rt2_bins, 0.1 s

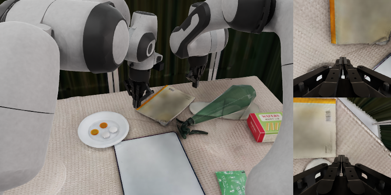R 675 -301 68, 4 -6 -100, 64 -76 8, 1. L 598 -48 68, -11 12 -99, -77 -64 1, 1. Camera -184 72 726, 77 -15 -62, -20 -98 0

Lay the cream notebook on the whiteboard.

0 128 128 124 128 128 128 255 128 128 124 128 128 128 255
